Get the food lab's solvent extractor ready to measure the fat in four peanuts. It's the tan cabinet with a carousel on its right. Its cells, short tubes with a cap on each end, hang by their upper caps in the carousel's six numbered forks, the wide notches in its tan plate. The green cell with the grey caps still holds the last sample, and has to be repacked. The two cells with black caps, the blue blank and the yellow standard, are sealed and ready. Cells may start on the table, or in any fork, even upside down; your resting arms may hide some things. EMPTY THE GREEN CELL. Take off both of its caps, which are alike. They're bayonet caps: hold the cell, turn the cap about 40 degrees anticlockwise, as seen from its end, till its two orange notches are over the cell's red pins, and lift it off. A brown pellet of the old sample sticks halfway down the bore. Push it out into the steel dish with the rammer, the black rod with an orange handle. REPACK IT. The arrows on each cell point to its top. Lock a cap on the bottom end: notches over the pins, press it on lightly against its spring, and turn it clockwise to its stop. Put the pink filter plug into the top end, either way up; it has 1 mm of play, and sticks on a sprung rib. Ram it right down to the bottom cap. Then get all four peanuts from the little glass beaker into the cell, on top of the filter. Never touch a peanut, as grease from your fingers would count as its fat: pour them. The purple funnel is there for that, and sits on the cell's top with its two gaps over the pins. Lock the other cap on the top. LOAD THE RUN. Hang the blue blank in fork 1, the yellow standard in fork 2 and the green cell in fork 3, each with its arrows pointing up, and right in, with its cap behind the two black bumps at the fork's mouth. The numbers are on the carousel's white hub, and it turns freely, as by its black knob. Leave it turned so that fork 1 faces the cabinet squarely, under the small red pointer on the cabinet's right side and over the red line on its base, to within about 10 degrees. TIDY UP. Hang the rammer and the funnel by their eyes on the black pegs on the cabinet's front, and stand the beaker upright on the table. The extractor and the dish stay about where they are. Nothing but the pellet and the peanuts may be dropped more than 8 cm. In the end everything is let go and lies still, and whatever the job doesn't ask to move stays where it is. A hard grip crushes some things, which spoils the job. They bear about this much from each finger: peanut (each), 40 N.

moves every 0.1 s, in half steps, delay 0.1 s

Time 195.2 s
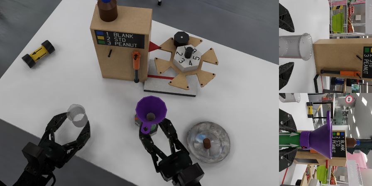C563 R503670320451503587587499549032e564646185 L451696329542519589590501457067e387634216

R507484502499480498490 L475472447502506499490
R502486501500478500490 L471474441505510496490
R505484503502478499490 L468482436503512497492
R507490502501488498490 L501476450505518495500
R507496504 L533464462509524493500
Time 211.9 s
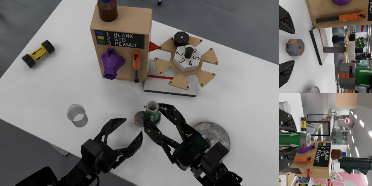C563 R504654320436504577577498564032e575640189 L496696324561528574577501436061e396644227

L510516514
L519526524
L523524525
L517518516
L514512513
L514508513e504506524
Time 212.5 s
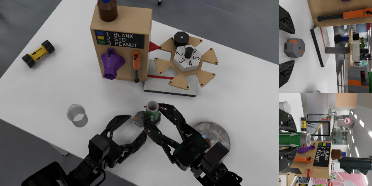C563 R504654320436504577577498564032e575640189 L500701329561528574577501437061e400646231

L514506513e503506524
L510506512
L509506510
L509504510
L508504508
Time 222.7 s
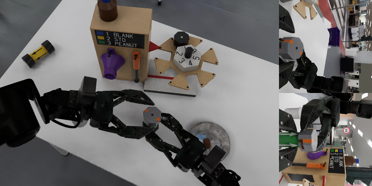C563 R503670319428502569569499572032e569644195 L512663317596529499499501400064e378627268

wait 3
L477490498
L456478500
L445478503
L444478501
R504504515499514498490 L465490499
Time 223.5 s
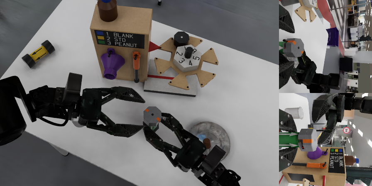C563 R504670319428502569569499572032e568644194 L503657317596528500499501400064e373622267

R509506531499528498490 L487498499
R500506529500528500490 L473508514497496503500
R499506527501526502490 L448518529498490507500
R501504525501524502490 L443522532498488509500
R500504523498522501490 L443520532496488509500e484484480
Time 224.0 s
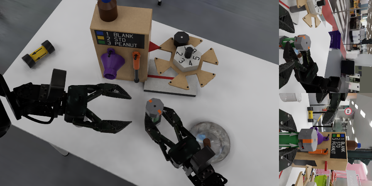C563 R507672328448503585585498552032e563647193 L494659321595532504504500400064e368616265

R500502523500522500490 L437522536496488509500e485488475
R500502523500522500490 L436522538496486507500
R497504513501514502490 L457514524497490505500
R497502513501514502490e466512499 L457514524497492505500
R504504522500522500490 L446518531498490507500
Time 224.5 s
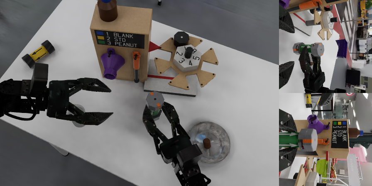C563 R508673333464503593593498536032e556650193 L481663328592537512513498401064e365612260

R501506525498524501490 L436522538496486509500
R498504515498514501490 L456514522497490505500
R498504515500514500490 L456514522497490505500
R501506520500520500490 L444520530496488507500
R498506523500522500490 L433522537496486509500
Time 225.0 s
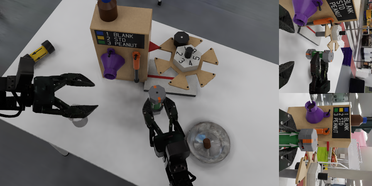C563 R510673339482503598598498518032e548652195 L468667336588543520523497403064e363610257

R495506514500514500490e491502519 L457514524497492505500e500508485
R495506514498514501490e494500522 L459514524497492505500e503510487
R500504523500520500490 L447516533498488507500
R495502526500522500490 L434520539498486507500
R494502516500512500490 L456516522497492505500
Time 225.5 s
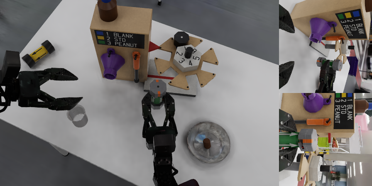C563 R511675345501504600600499499032e542653201 L455672344583548527533496406064e363611254

R496502516500512500490e498498530 L456514522497490505500
R503504520500518500490e497496540 L446518529496488507500
R492498525502518499490 L433522537496486509500
R492498515502512499490 L456514522498492507500
R491498505 L456514522497492505500
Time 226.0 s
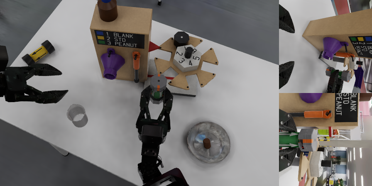C563 R512676349515504599599499485032e539653208 L443675350578553533541496409064e363610254

R496498501e528494517 L444518530496490507500e504508499
R496498501e534492520 L435520536496486509500e504508501
R494496502 L460508528499490504500
L457510526499490504500
L444516532498488507500
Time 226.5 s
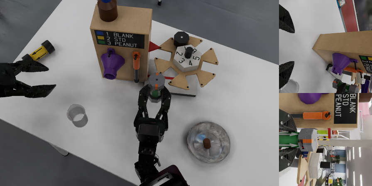C563 R512676349515504599599498485032e541652211 L431679357572558538549496413064e363611254

Re528492517 L435518536496486507500
Re532492518 L457510526497492505500
L457510526497492505500
L446516531498490507500
R501504498 L437522534496486509500
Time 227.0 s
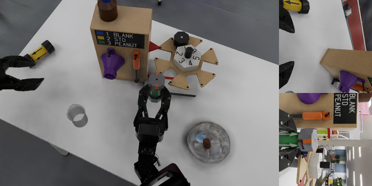C563 R512675349515503599599498485032e544651213 L418683364565563543557497418064e363610257

Re523492514 L460514521497492505500
Re525492516 L459512524497492505500e507508511
L448516529498490507500e508510514
L444516532498488507500
L458516522497490505500
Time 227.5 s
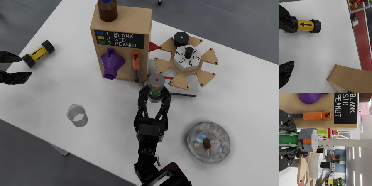C563 R512675349515504599599498485032e546650214 L407687371558567547564499423064e364611260

L466510520497492505500
Re518492514 L469510517497494505500
Re518492514 L473508516499496502500
L478508512499496502500
L482506509
